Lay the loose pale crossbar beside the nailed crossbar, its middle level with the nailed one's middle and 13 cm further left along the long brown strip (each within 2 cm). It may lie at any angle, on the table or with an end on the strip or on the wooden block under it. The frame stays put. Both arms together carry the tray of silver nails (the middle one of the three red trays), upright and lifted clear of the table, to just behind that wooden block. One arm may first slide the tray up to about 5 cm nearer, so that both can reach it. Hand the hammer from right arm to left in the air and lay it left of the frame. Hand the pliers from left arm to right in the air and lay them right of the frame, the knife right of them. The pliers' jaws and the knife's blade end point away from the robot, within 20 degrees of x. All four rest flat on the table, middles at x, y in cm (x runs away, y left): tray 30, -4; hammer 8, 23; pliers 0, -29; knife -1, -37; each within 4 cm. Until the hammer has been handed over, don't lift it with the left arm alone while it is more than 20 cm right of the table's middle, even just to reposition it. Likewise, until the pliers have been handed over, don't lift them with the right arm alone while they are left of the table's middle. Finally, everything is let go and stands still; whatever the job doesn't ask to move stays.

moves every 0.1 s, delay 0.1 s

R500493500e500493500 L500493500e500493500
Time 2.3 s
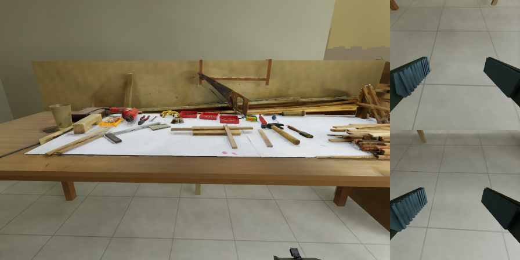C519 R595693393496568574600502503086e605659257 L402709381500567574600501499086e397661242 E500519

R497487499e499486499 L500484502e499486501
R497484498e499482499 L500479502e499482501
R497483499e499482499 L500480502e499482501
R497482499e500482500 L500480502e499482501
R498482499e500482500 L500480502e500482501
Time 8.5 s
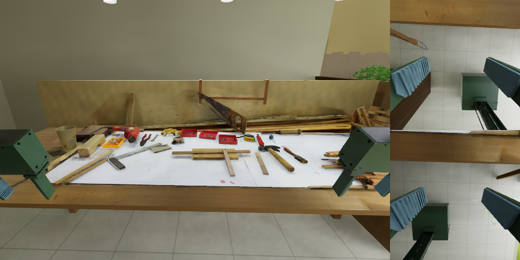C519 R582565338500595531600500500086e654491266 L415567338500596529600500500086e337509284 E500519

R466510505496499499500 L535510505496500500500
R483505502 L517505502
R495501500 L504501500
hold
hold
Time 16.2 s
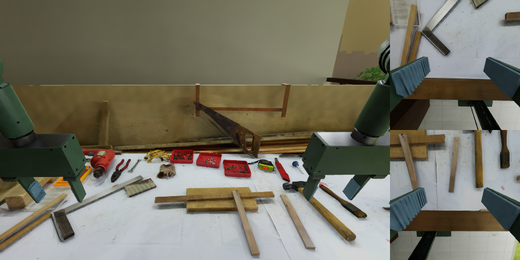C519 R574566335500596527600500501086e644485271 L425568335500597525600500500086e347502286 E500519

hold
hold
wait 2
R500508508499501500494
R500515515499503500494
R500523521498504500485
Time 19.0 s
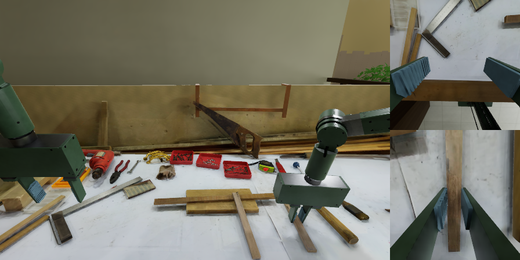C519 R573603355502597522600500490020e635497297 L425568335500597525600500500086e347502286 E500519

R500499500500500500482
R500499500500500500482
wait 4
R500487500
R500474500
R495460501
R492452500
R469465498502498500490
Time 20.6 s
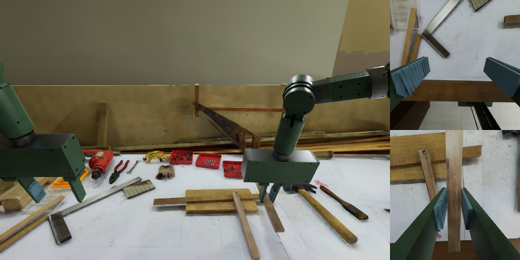C519 R545583353500596528600501497020e615488296 L425568335500597525600500501086e347502286 E500519

R437498494503495499490
R436499493504496500490
R437500493504496500490
R437501493503495500490
R456519495502496500490
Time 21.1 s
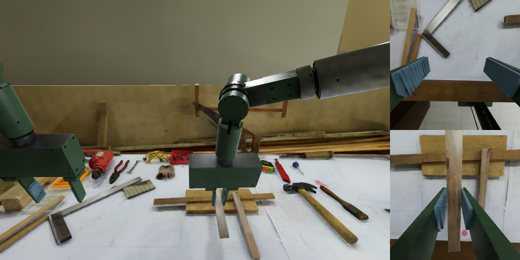C519 R511583350498594534600501505020e589487300 L425568335500597525600500501086e347502286 E500519

R474536496
R490537498
R497532499
R500521500
R499511500
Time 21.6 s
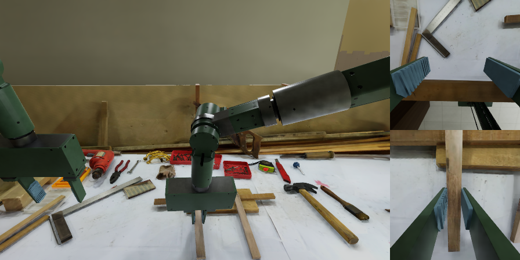C519 R501599348497594535600501507020e576493304 L425568335500597525600500501086e347502286 E500519

R500505500501500500520
R500501500501500500520
R500500500500500499513
hold
hold
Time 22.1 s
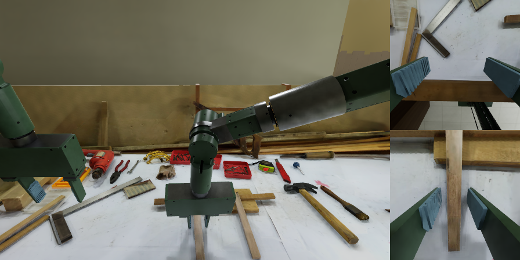C519 R501600348497593536600500507039e576493304 L425568335500597525600500501086e347502286 E500519

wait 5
R500487497
R500474495
R509461495
R518455496501500501500
R539469503504499501500
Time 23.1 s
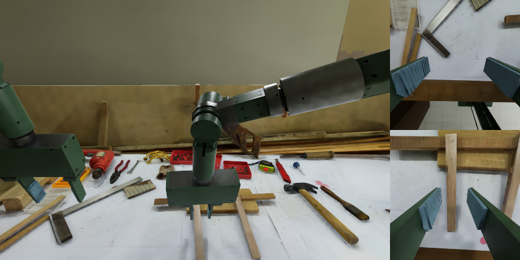C519 R504588347498593536600500507039e581489301 L425568335500597525600500501086e347502286 E500519

R556485508505499501500
R564493511505500500505
R563494511505500501505
R563494511505500501500
R563494512505500501500
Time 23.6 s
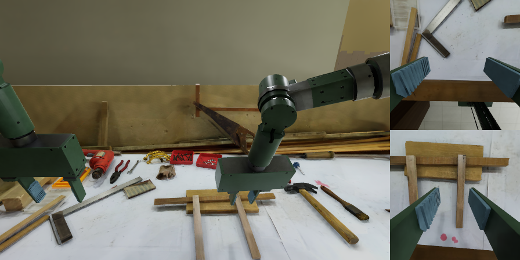C519 R536581351496590544600500509044e611484292 L425568335500597525600500500086e347502286 E500519

R564494512505500501500
R564495511505500501500
R563495510505500501507
R561495510505500501507
R563495511505500501500
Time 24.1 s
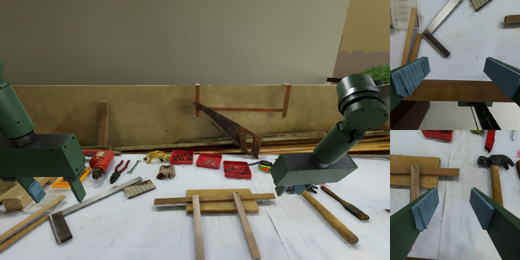C519 R566579356495586551599500510050e638487281 L425568335500597525600500501086e347502286 E500519

R564495511505500501500
R557504512504500501500
R550514513504500501500
R528523512
R508528510
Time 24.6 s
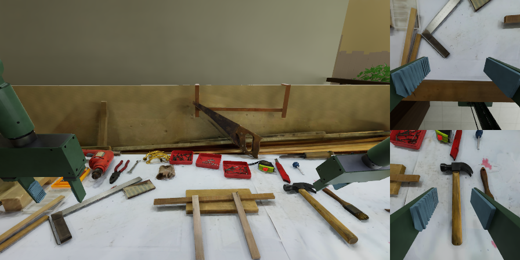C519 R595581363494581558599500511051e661499269 L425568335500597525600500500086e347502286 E500519

R500517505
R500505501
hold
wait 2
R499509502
R499518505
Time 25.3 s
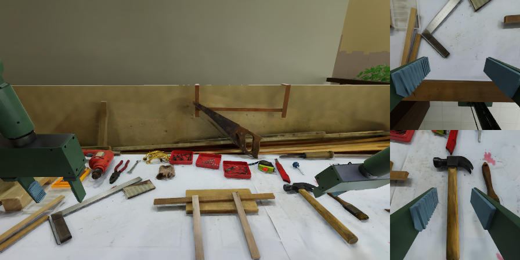C519 R596588365493581559599500511051e662502273 L425568335500597525600500500086e347502286 E500519

R499525506500500500492
R498527507500499500492
R498521505499499499495
R499514503
R499509503
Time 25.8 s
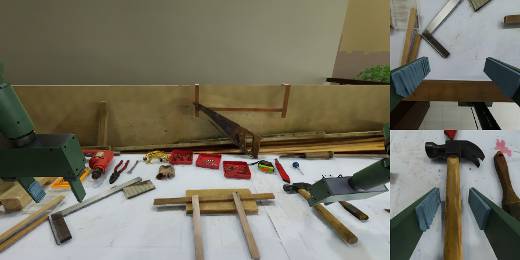C519 R595599368494581558599500512043e660504279 L425568335500597525600500501086e347502286 E500519

R500508502
R500504501500500500460
R500501500500500500460
R500500500500500500473
R500500500500500500477
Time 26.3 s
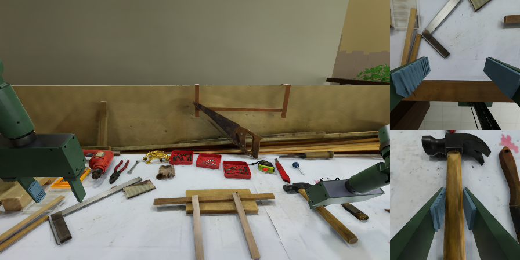C519 R595601368493581558599500512024e659504281 L425568335500597525600500501086e347502286 E500519

R500499500500500500477
R500500501500500500477
R500500500
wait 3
R500488500 L508498502501506499500
R500475500 L516496503502512499500
R498462500501499500490 L526494504502519498492
R495454500501498501490 L534493506503525497492
R475462495500489501490 L538492506503528496490
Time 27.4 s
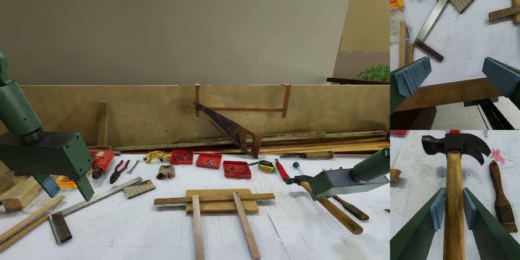C519 R595591368493582557599499513024e660502277 L433566336508596527598498479081e349503289 E500519

R457473490500481500490 L540492506503529496492
R446484487500477501490 L540492506504529496491
R443491486500475501490 L539492506504528497493
R443494485500474500490 L540492506503528497490
R441494485500474500490 L541492506503529496492
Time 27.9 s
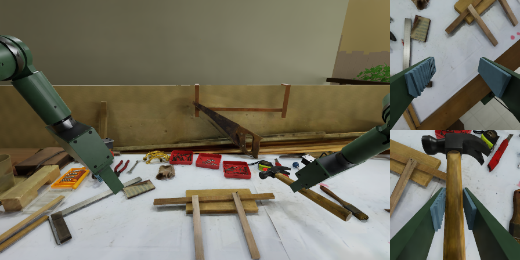C519 R570580361472582550587499550024e658503280 L454561340528593524572496430065e355506298 E500519

R441494485500474501490 L540492506503529496491
R440494484500474501490 L540492505503529496492
R441494484499474501490 L541492505503529497490
R441494484499474500490 L540492505503529497492
R441493485500474500490 L540504504502524497493
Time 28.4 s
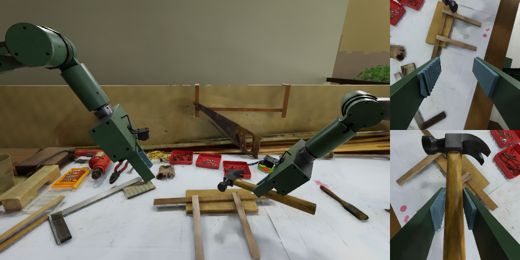C519 R539577353451582531552499585024e649508295 L476556343545589509523498403049e366512310 E500519

R441494484500474501490 L540516503501519497495
R443494484499475501490 L529524501500511499500
R444494484499476500490 L519527500
R456496488499481500490 L509516500
R467497490499486500490 L502504500
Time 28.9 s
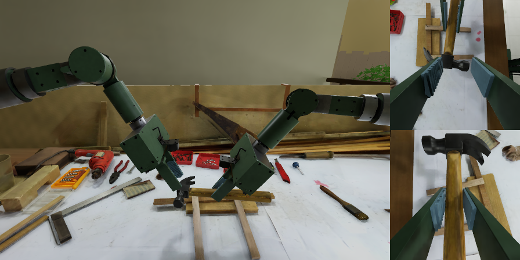C519 R510574344443582506508499600024e631514312 L491565343548588499500499400044e378518319 E500519

R483498495500493500490
R495499498
hold
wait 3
L505510500
L509520501
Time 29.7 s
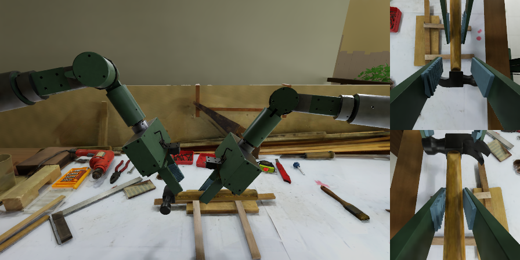C519 R504574342443582500499499600024e625516317 L492566343548587500500500400044e379520320 E500519

L510523501
L511522500
L509517500
L506511500
L503505500500499500460
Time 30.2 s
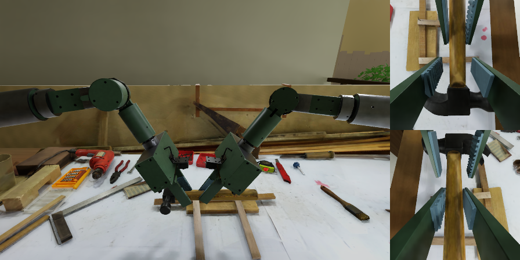C519 R504574342443582500499499600024e625516317 L497576344548588500500499400044e381522322 E500519

L501502500500499500460
L500500500500500500472
L500500500500500500478
L500500500500500500478
L500500500500500500478
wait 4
R500499500500500500522
R500500500500500500522
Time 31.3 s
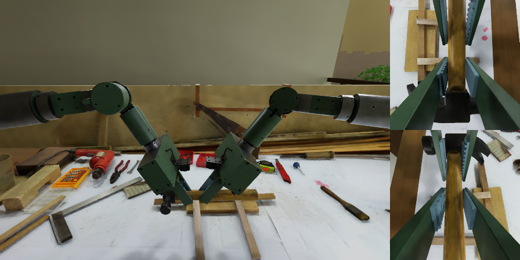C519 R504574342443582500499499600027e625516317 L497577343548588500501499400023e382523322 E500519

R500500500500500500515
hold
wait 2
R507489500
R515479500
R523470503500502500500 L492501498500494500490
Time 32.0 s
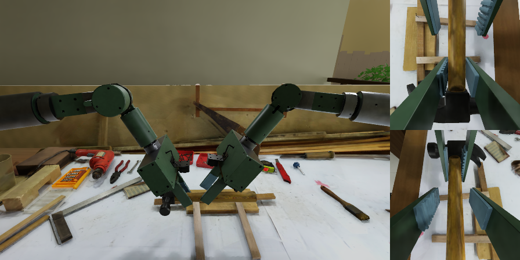C519 R507569342442582500499499600046e628515314 L497578344547588500501499400023e380522321 E500519

R529466505499503500500 L484502496500488500490
R538478518499513499500 L472503495501480500490
R545493531498522498500 L464505493501474500490
R548504539497527497500 L460505493501472500490
R547509541497529497500 L458505492501471500490
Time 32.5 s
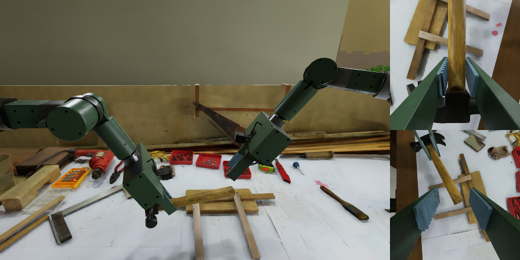C519 R527561354447584513528503596046e638510306 L482581340543588518540499409023e369514312 E500519

R547510541497529497500 L458504492501470500490
R548510542497529497500 L458505491501470501490
R547511541497529497504 L459506491501471501490
R548511541498529497500 L458505491502470501490
R547511541498529497500 L458506491501470500490
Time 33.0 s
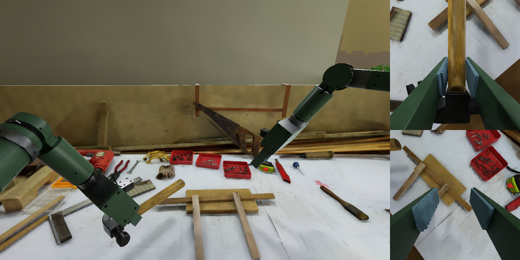C519 R550567375462587532571505570049e642506300 L462584336528589537581500441023e360504300 E500519

R547511541497529497500 L458507491501471500490
R547512541496529497500 L470522494501479501490
R547512540496529496500 L482537496501488501490
R546513540497529496500 L492538498500495501490
R546512540497529497500 L497533499e504521524
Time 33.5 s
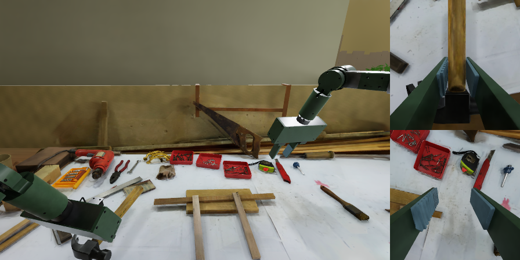C519 R575572398488590541598504521050e636504303 L446595333510588547597500477023e360500296 E500519

R539520535497524497505 L500521500e500520519
R533528531497520497505 L500513500
R517532519498510498500 L500506500500500500520
R505532509 L499502500500500500520
R501518503 L499500500500500500513
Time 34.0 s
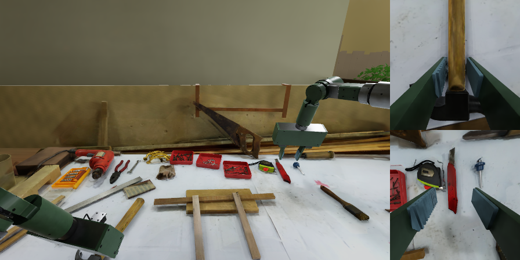C519 R591586414505592539599500487054e628510312 L446603333511588547597500477042e362506303 E500519

R501505501
hold
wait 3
R499508494500500500495 L499487497
R497516489500499500495 L499475494
R498524491500499500495 L497462496
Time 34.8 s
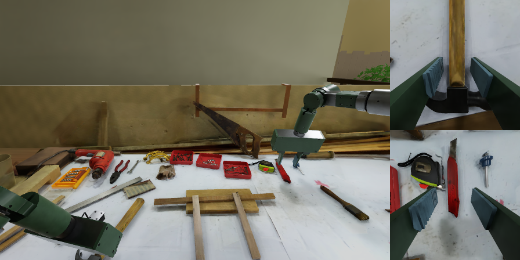C519 R591591412505592538599500488051e629512313 L446599331511588546597500477043e360504300 E500519

R499529496 L494454498
R500523499 L488464523501497499505
R501515501 L484478546501495499505
R500510502 L481489554500495500505
R500508501 L481493557500495500500
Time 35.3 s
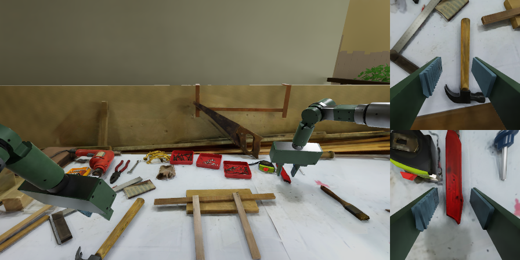C519 R590601411505592538599500488049e630515314 L440584343509587548598500481048e354501292 E500519

R501504501500499500460 L481495557500494500506
R501501500500499500460 L481495557500494500505
R500500500500500500468 L481495557500495500506
R500500500500500500474 L481495557500495500500
R500500500500500500474 L481496558500495500505
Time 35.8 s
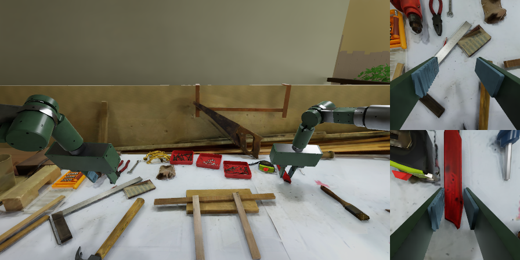C519 R591602411505592539599500489028e631516314 L430580374504587549600501490059e354507298 E500519

R500500500500500500474 L482496558500495500500
L482496557500495499506
L482495557500495499505
L484506551500496500500e522508520
L488517546500497500500e521512520
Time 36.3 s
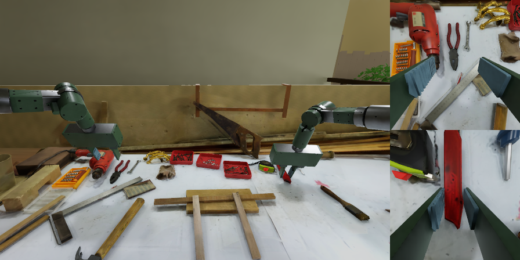C519 R591602412505592539599500489028e631516314 L419578405500587549600500499067e362512307 E500519

L494524529
L499528513
L500517504
L500505501
hold
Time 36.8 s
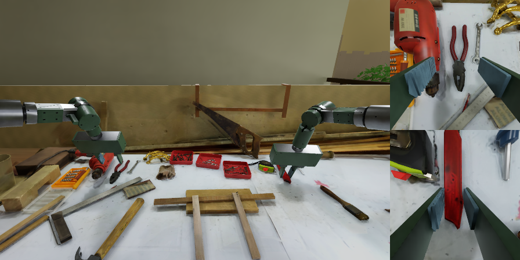C519 R591602412504592539599500489028e631516314 L416589415499587549600500501067e366517313 E500519

hold
hold
R500486500 L503508500500501500484
R500473500 L506517501500503500484
R500459494 L504526504500502500493
R501452487 L500531507
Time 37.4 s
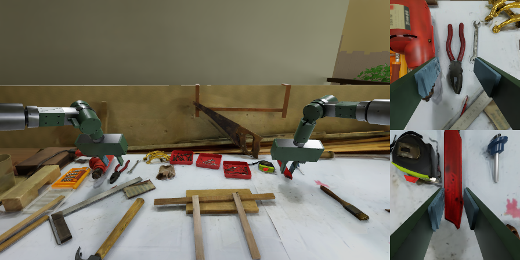C519 R591595411505592538599500489028e632513312 L418592416501587549600500499053e366519314 E500519

R503467465500497501490 L499526506
R504486444500495501490 L500519505
R507495437500495500490 L500513504
R506497437501495500490 L500510502
R506498436501495500490 L500505501500500500460
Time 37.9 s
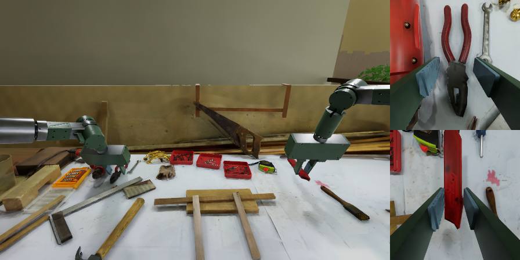C519 R592585386502592538600500496028e644503295 L418603419501587549600500499052e367524317 E500519

R506498436500495500490 L500501500500500500460
R506498436500495500490 L500500500500500500464
R506499436501495500490 L500500500500500500469
R506499438501495500490 L500500500500500500469
R506499437500495500490 L500500500500500500469
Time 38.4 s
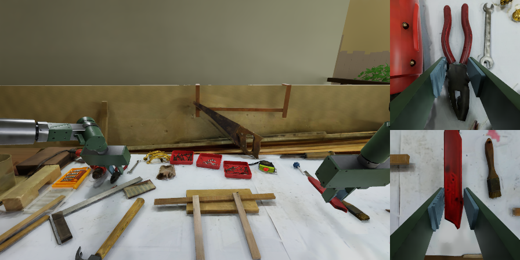C519 R595585348498592539600500507028e660501273 L418603420501587550600500499032e367524317 E500519

R504516454500496501490
R502533471
R501536486
R501532496
R501522499
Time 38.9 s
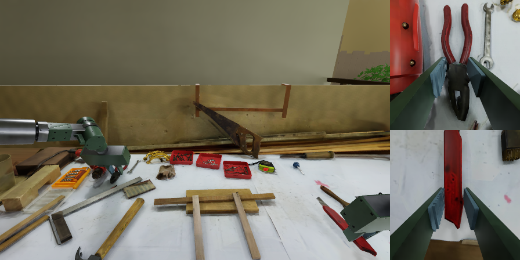C519 R597599335496592539600500510028e668504264 L418603419500587550600500499032e367524317 E500519

R500513499
R499506500500499500520
R500502500500499500520
R500500500500500500514
hold
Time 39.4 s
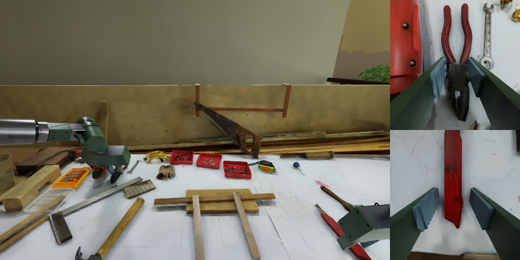C519 R597602334496592539599500510047e667505266 L418603419501587550600500499032e367524317 E500519

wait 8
R500486498 L500486500
R501474495 L500472500
R498460494501499500500 L504459497500502500490
R494452493501497500500 L508450493500504500490
R474457499501487501500 L525463477500514500490
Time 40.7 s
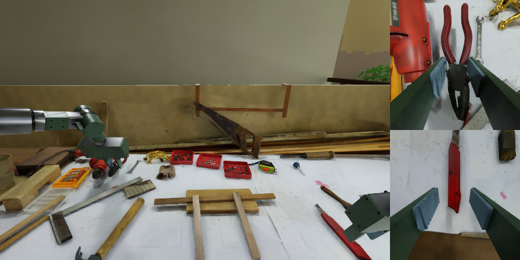C519 R596590332496592538599500512047e668503262 L419592418501588548600500497032e367520315 E500519

R456464505501478501500 L540478463501523500490
R447472508500473501507 L545488456500526499490
R442476510500471501507 L545491455500526499490
R441478510500471501507 L545493455500526500490
R441478509501471501500 L546493455501527500490
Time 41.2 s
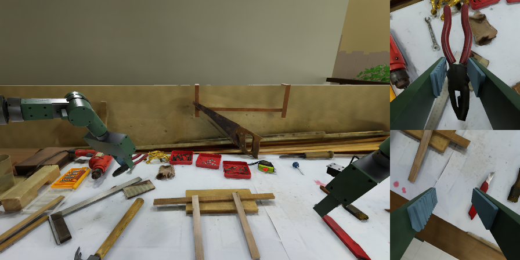C519 R568572335476592532581500559057e659499273 L443583395524588542587500450032e362516310 E500519

R441478510501471501505 L546492455500527499490
R441479510500471501500 L545492454500526499490
R441479509500471501506 L546494454500526500490
R441479509500471501505 L547494454500527500490
R441479509500471501505 L547494453500527500490
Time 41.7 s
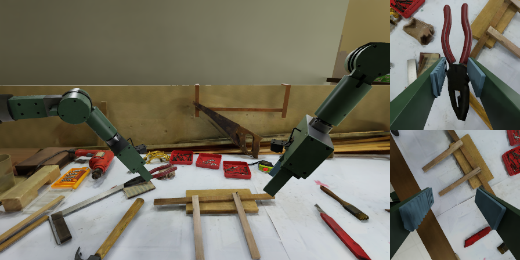C519 R540560339462591518542499591065e643499291 L466579373541587527556500417032e363517311 E500519

R441479508500471501500 L546494453500527500490
R447493507500477500500 L544494455499526500490
R450508505500481500500 L544494455499525500490
R466520502499490500500 L535496464500520500490
R480526500 L527497474500515499490
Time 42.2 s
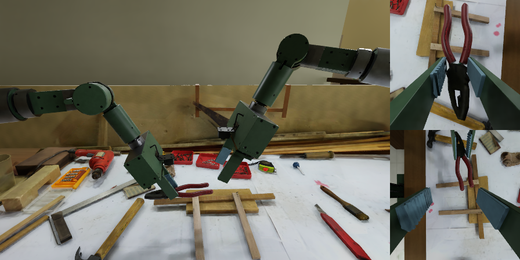C519 R513557343457590501500499600069e621503309 L489576348549587505511500401032e374519317 E500519

R492516500 L514497487500507499490
R498505499 L504499496
hold
hold
R496511500500499500500
R491522499
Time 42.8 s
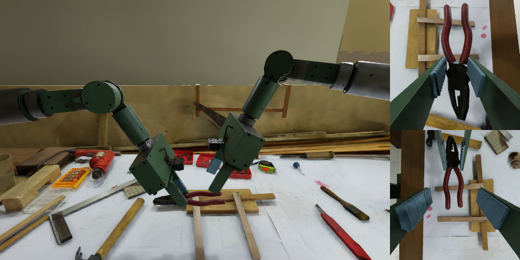C519 R509564343457590500499499600069e617506313 L494576343549587500500500400032e378520319 E500519

R489526499500499500500
R488526499
R491520499
R493514499
R496507500500499500460
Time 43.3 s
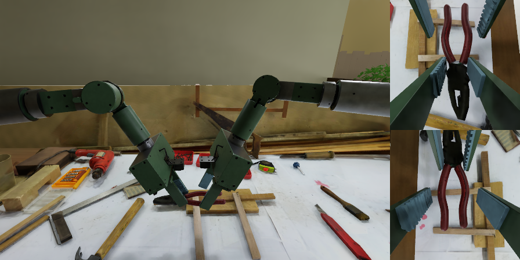C519 R504574342457590500498499600069e614510316 L494576343549587500501500400032e378520319 E500519

R499502500500499500460
R500500500500500500460
R500500500500500500460
R500500500500500500460
R500500500500500500460
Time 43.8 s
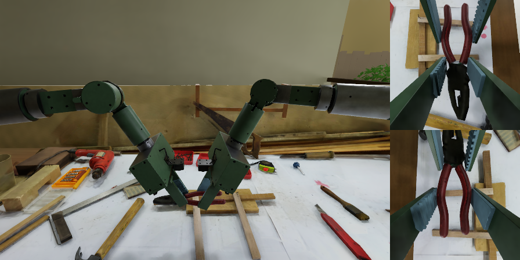C519 R503576342457590499498500600050e614511317 L494576343549587500501500400032e378520319 E500519

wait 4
L500500500500500500522
L500500500500500500522
L500499500500500500516
hold
hold
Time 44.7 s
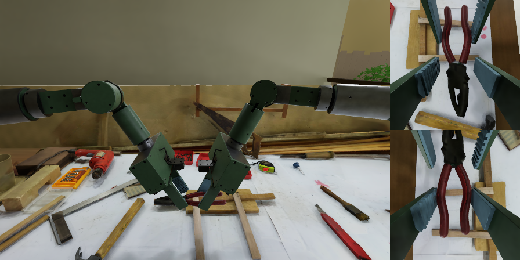C519 R503576342457590499498499600050e614510317 L494576343550587500501500400053e377520319 E500519

hold
L493489500
L486477500
R510501499500506500490 L480467505
R520502498500512500490 L475463509
R534502497501519500490 L476482529500502499493
R543504496501524500490 L478503548500503498493
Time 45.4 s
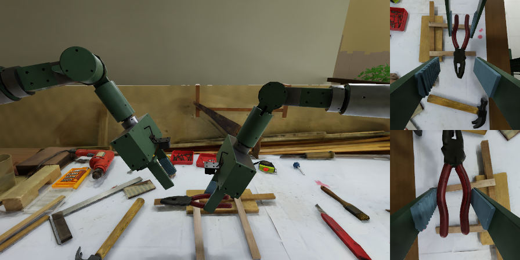C519 R511578341458590506515500599050e621507311 L485561349551586500499501400050e374519317 E500519

R549504495501527500490 L480518556499502497491
R552504495501529500490 L482521557499502497493
R552504495501529500490 L482523556499502497491
R552504495501528500490 L483522556499503497492
R552504495501528500490 L485524554499503498491
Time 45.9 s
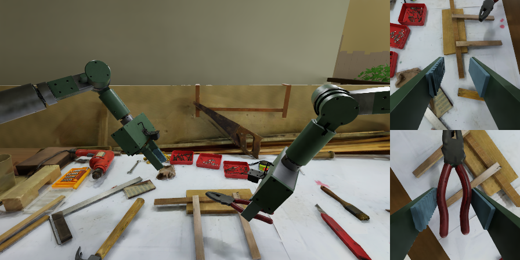C519 R535581339466590525559500580050e637496294 L475570377555583497494501400037e376530323 E500519

R552505495500529500490 L487526551499502498493
R552504495500529500490 L496529531
R552504494501528499490 L505531512
R552506494501528499490 L504518504
R550508494501528499490 L501505501
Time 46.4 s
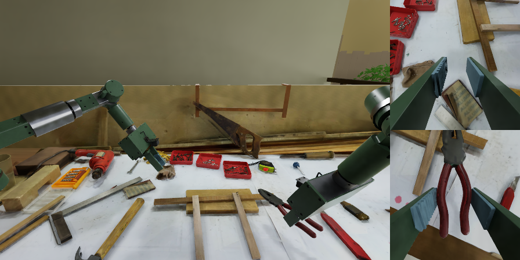C519 R563584336484590540593500538050e645488276 L471584394557582495492499400030e386540329 E500519

R534523496501519500490
R517537498500509500490
R507536499
R502529500
R500519500
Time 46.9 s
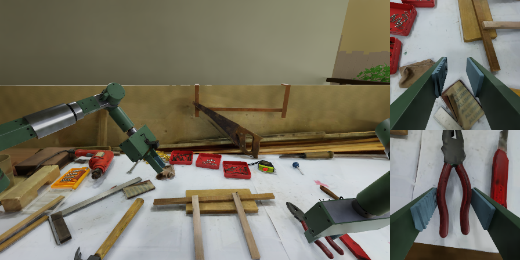C519 R575598335494590543599500514050e644486274 L471585394557582495492499400030e387541329 E500519

R500512499
R500505500500500499520
R500501500500500499520
R500500500500500500515
hold
